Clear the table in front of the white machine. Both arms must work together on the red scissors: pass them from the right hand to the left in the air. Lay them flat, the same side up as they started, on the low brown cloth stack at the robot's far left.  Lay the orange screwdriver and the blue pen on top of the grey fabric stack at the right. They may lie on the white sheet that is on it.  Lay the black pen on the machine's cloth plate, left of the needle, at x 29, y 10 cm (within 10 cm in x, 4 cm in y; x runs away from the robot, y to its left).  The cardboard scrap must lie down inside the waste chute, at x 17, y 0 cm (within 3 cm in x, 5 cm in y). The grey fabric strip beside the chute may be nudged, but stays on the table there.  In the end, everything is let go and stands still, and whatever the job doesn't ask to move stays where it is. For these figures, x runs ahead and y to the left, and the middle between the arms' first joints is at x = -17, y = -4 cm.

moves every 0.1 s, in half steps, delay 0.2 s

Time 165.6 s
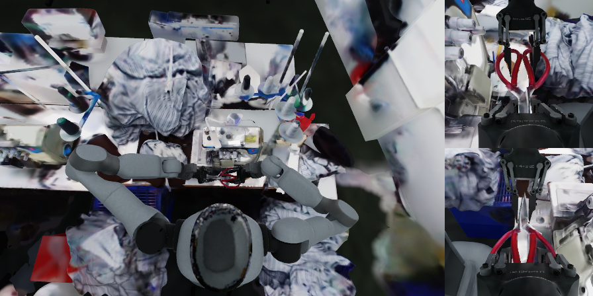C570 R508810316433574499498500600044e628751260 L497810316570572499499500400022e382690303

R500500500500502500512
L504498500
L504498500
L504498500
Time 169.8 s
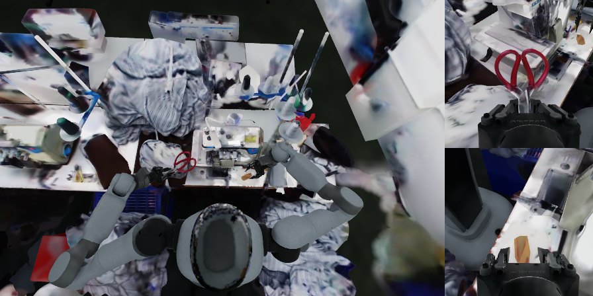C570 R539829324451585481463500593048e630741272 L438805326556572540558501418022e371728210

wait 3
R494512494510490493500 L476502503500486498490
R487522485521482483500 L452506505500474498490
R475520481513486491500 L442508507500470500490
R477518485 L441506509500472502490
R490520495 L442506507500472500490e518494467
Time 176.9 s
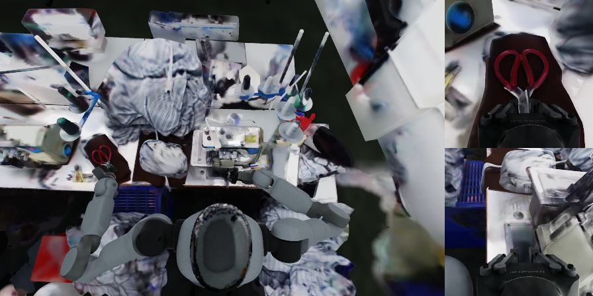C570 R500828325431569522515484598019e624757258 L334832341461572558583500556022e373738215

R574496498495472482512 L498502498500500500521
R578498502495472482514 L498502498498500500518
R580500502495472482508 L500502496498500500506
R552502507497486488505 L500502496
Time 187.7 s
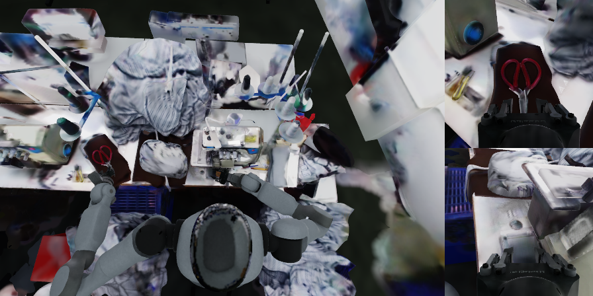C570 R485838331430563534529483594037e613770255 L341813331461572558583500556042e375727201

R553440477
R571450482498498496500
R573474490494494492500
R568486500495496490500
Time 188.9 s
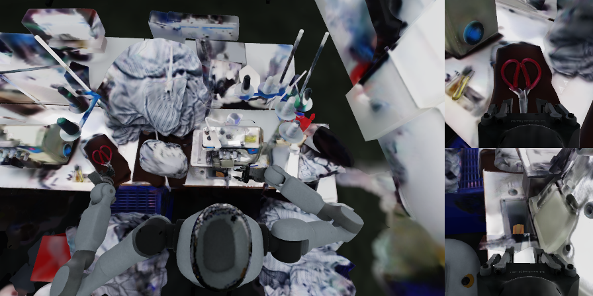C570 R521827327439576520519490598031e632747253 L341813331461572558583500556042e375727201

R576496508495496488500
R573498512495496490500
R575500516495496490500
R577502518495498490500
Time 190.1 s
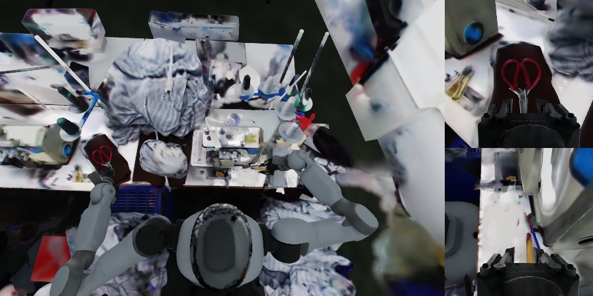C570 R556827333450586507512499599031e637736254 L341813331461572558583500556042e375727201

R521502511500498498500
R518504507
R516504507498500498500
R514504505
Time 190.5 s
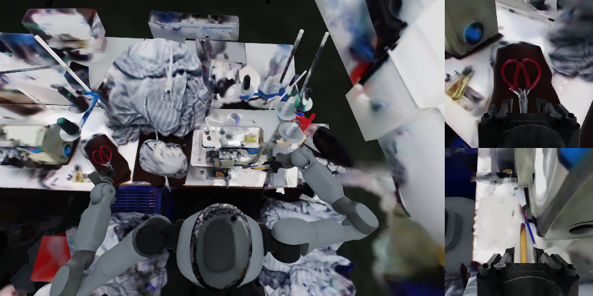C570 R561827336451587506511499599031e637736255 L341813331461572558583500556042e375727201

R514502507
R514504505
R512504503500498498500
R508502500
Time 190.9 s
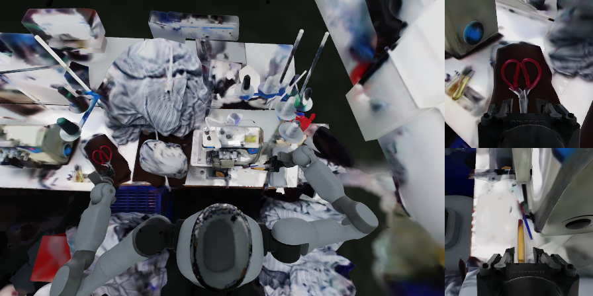C570 R564828337452587506511500599031e637736256 L341813331461572558583500556042e375727201

hold
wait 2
R494516496
R488526493
R485530489
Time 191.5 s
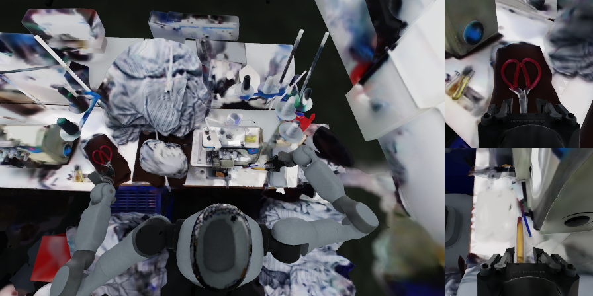C570 R564828337453588506511499599031e637736256 L341813331461572558583500556042e375727201

R492520492
R494516496
R494514500
R490516497
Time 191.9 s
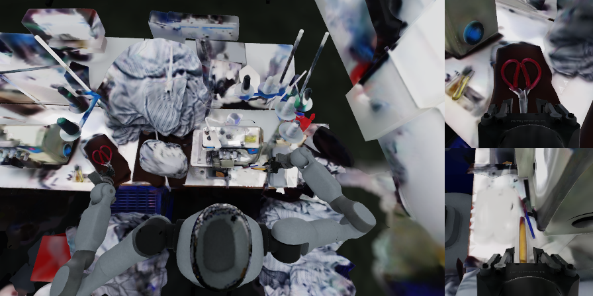C570 R562832336453588505510500599031e636738256 L341813331461572558583500556042e375727201

R494512498
R496512498
R496512500
R494510498
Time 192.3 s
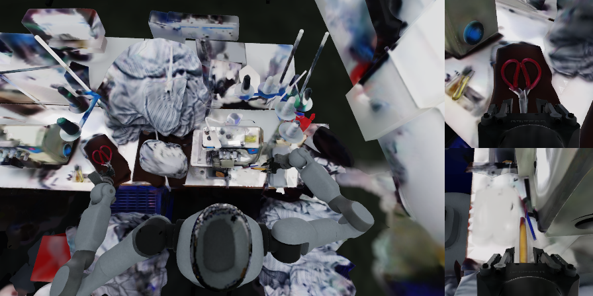C570 R561835336453588505510500599031e635739257 L341813331461572558583500556042e375727201

R496508498
R498508500
R498506498
R498504498
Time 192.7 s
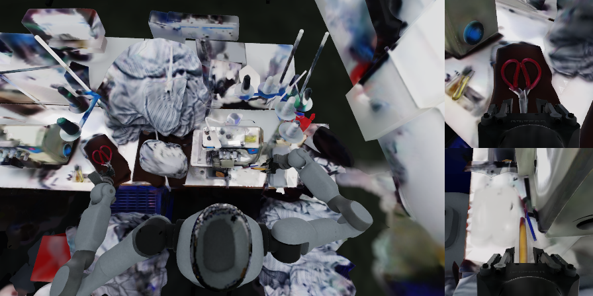C570 R560836336453588505510500599031e635740257 L341813331461572558583500556042e375727201

R498502498498500498468
R500502498498500498468
R498500500500498500480
R500500500500500500485
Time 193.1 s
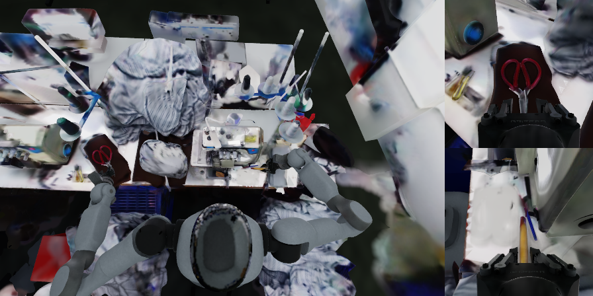C570 R560837336453588505510500599018e635741257 L341813331461572558583500556042e375727201

R502502500500500500485
R500500500500500500485
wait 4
R497464488500508504490
R493428474502516508490
R497420474505522512490
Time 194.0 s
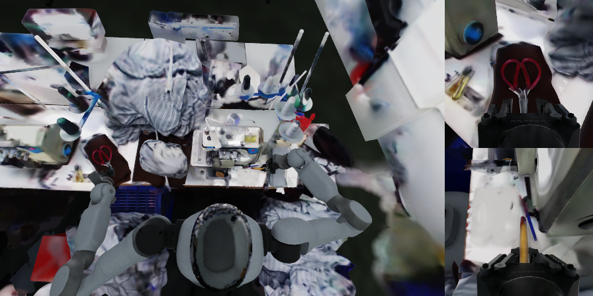C570 R559835335452588505513501599015e636738255 L341813331461572558583500556042e375727201

R497432474505528516490
R511454475503532514490
R525466475503534510490
R539484476502534506490
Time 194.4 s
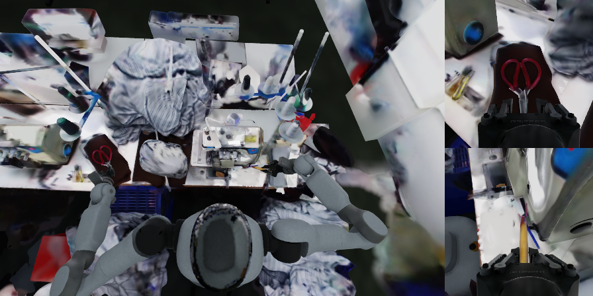C570 R559820331445581519533500594015e641726245 L341813331461572558583500556042e375727201

R551498477500534502490
R555504479500536500490
R553504477500536500490
R545504476496534500490
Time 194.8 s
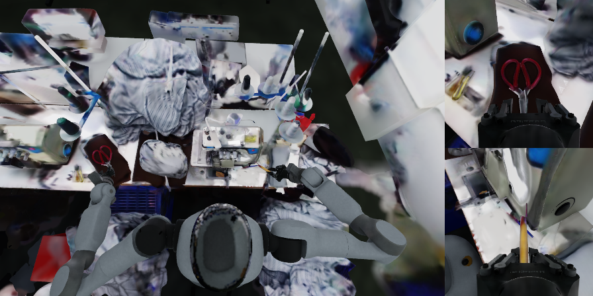C570 R569818329450579536557499582015e644710237 L341813331461572558583500556042e375727201

R539504480494534498490
R529500486492534496490
R521500487488534493490
R517500489488532493490
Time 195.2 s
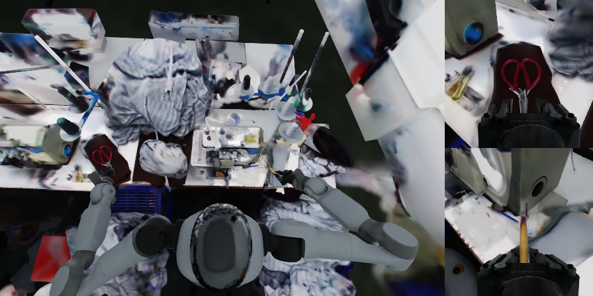C570 R577819327460580544575500566015e644700235 L341813331461572558583500556042e375727201

R514498493490532493490
R518500493490534493490
R516502493490532493490
R506502494494518498490
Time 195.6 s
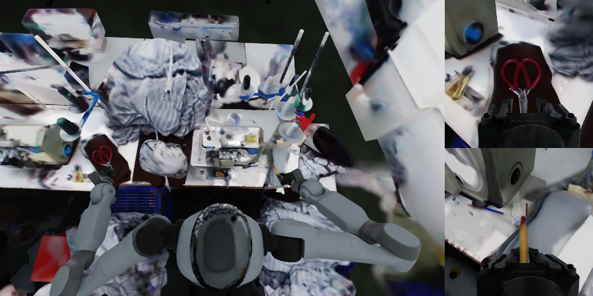C570 R583819325479587546591500541015e644698234 L341813331461572558583500556042e375727201

R500506498
R506510500
R510514499
R508512498
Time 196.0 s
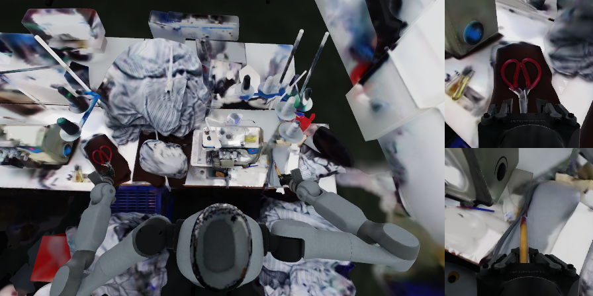C570 R584820324483588545594500534015e644699234 L341813331461572558583500556042e375727201

R508512498
R508512498
R508512498500502500490
R506508498
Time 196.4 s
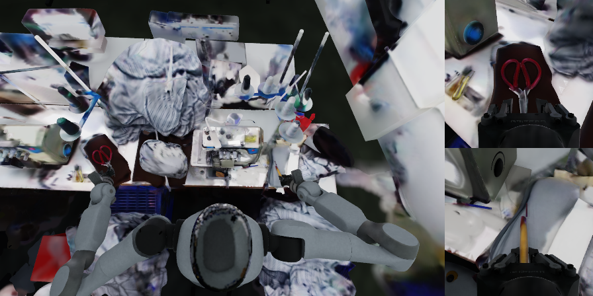C570 R586823324483588545594500534015e644699235 L341813331461572558583500556042e375727201

R502504500
hold
hold
hold
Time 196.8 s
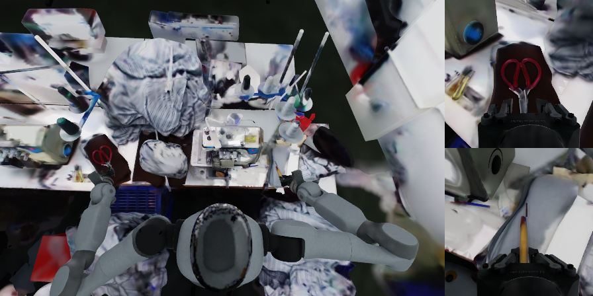C570 R586824323484588545594500534015e644700235 L341813331461572558583500556042e375727201

hold
hold
hold
R500500500500500500514
R500500500500500500513
R500500500500500500511
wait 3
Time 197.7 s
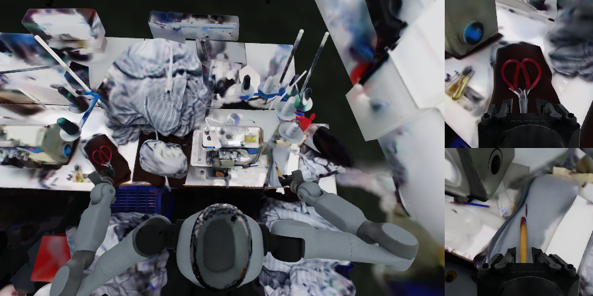C570 R587824323484588545594500533027e644699235 L341813331461572558583500556042e375727201

hold
R488470507502502500509
R475442513502506500509
R451454525506508500531
R434482532510508503526
R429498522508508506517
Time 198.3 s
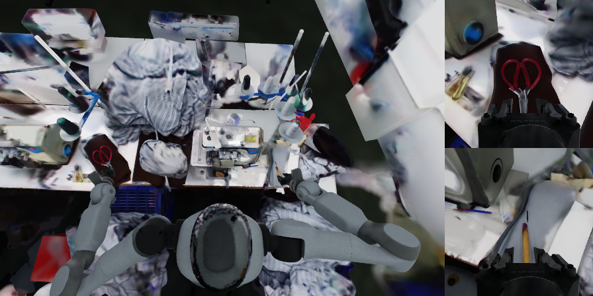C570 R584817326488587547596498529043e644702235 L341813331461572558583500556042e375727201

R435504522506508504522
R430510526506508502519
R435510522506506504513
R435518514504504504508
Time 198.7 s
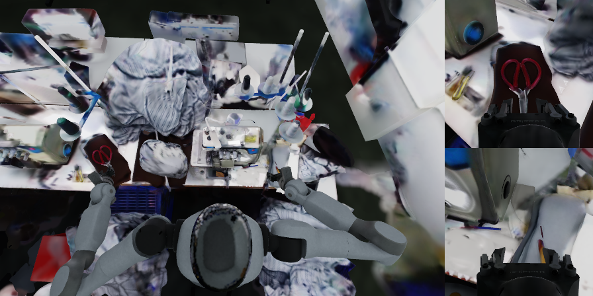C570 R573818331489585552597498523070e643715237 L341813331461572558583500556042e375727201

R443526515504506502505
R443528511
R468518506
R476516505502502500500
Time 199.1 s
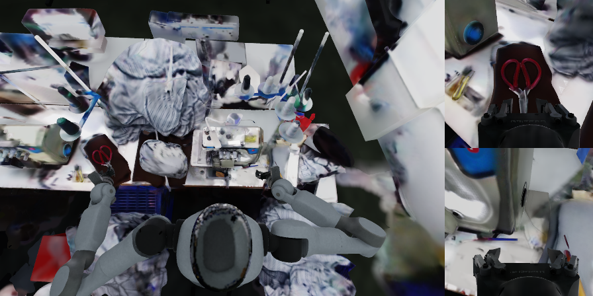C570 R559823335490583555598500518082e639734242 L341813331461572558583500556042e375727201

R480516507
R472518500
R482516501
R484512501
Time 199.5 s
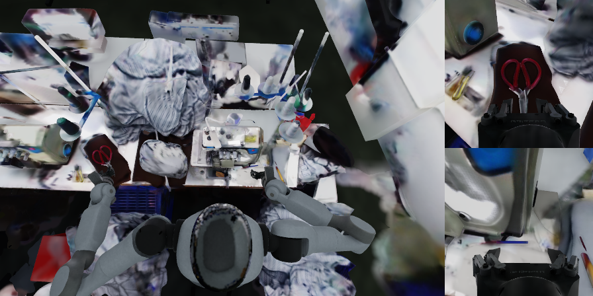C570 R555826336491582556599500517082e636741243 L341813331461572558583500556042e375727201

R488510501500502500500
R490508503e497504516
R490508501e499498518
R492506504
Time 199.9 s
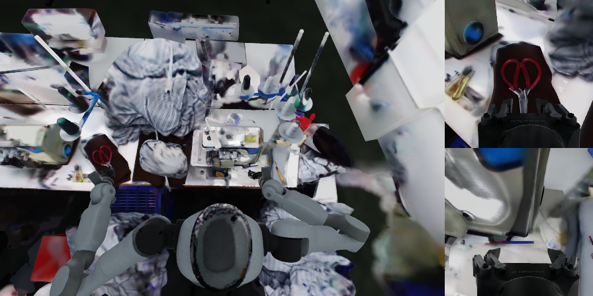C570 R552828336491582556599500516082e634745245 L341813331461572558583500556042e375727201

R490506501
R492504502
hold
hold
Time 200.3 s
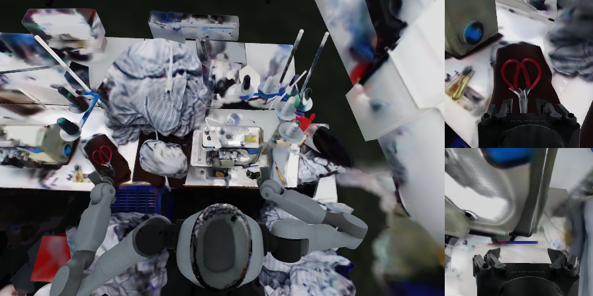C570 R550830336491582556599500516082e633746247 L341813331461572558583500556042e375727201

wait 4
R498514508
R497524516
R495526516502500500500
R498514508
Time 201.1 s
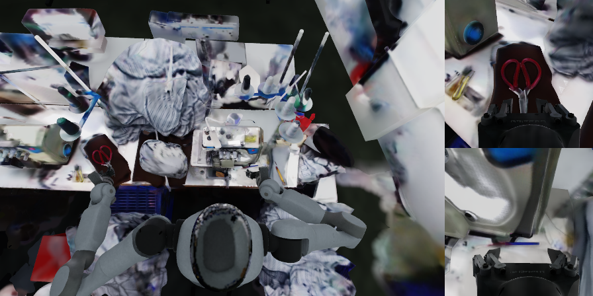C570 R550832338491582556599500516082e632748248 L341813331461572558583500556042e375727201

R498512504
R498514508e499498514
R498514508e499498516
R498508506
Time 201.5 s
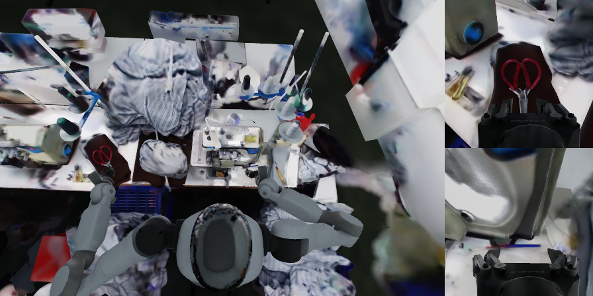C570 R550834340491581557599499516082e631749249 L341813331461572558583500556042e375727201

R498508506
R498510506
R498508506
R498506504
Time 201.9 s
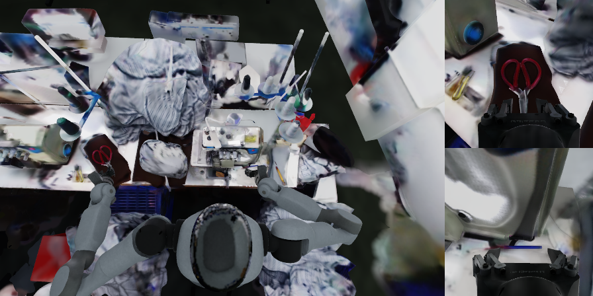C570 R549837341491581557599499516082e631750251 L341813331461572558583500556042e375727201

R498504506
R500504504e503492510
Re504492508
R502500498500500500460
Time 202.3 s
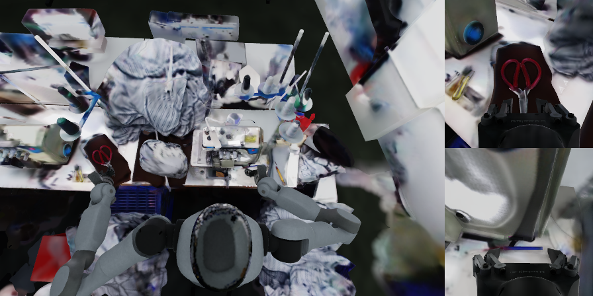C570 R549838342491581557599499516082e630750251 L341813331461572558583500556042e375727201

R502500498498500500460
R504500498498500500460
R504502498500500500460
R504502498500500500460
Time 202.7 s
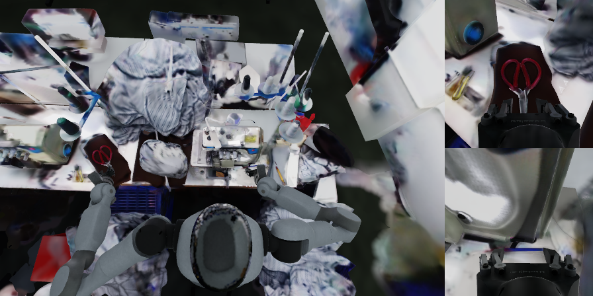C570 R549837342491582557599500517067e630750252 L341813331461572558583500556042e375727201

R500502498500500500460
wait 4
R503456490
R505412480
R526400503502496502490
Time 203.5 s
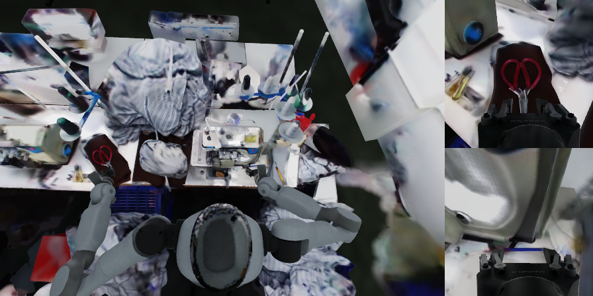C570 R550836340492582556599499516067e632747252 L341813331461572558583500556042e375727201

R551416519502494502490
R574450534
R570476536504498500490
R572492534
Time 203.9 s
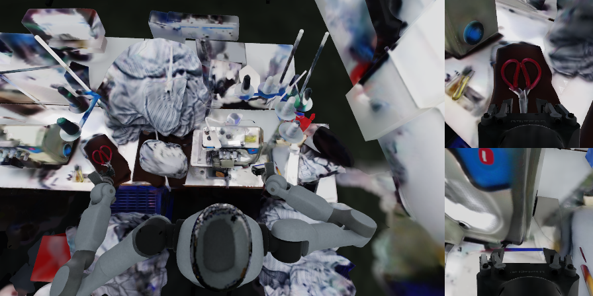C570 R558821341489582556598500519067e638735248 L341813331461572558583500556042e375727201

R551494525
R549492527502498498490
R552492529
R578490538
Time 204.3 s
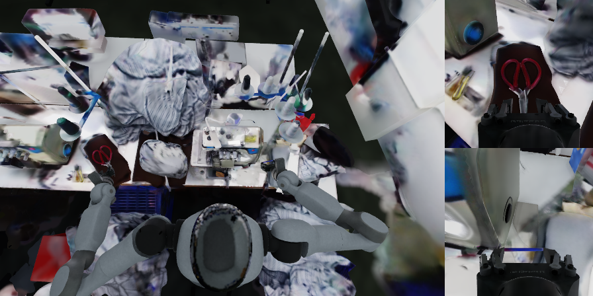C570 R568821345487582555598502521067e641727245 L341813331461572558583500556042e375727201

R549492527
R541496524
R535500522
R543500522502498498490
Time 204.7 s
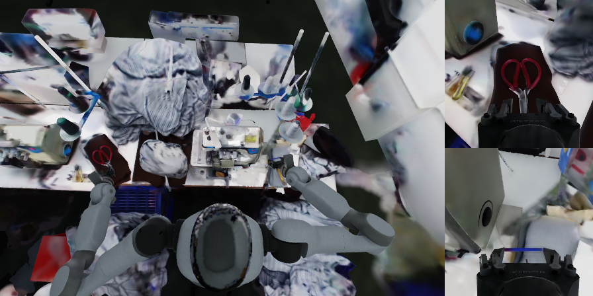C570 R579821350487582555598501521067e642722244 L341813331461572558583500556042e375727201

R533500520
R523498515
R515500513
R513502513
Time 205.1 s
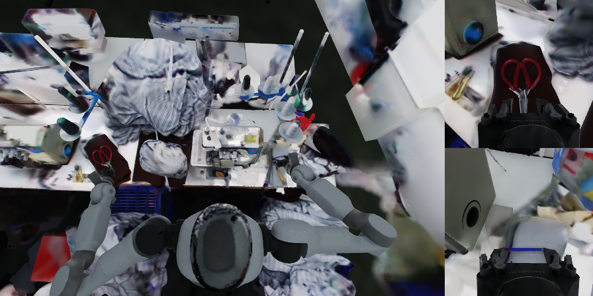C570 R585822352487582555598500522067e642721243 L341813331461572558583500556042e375727201

R511504513
R507504510
R504504508
R504504508
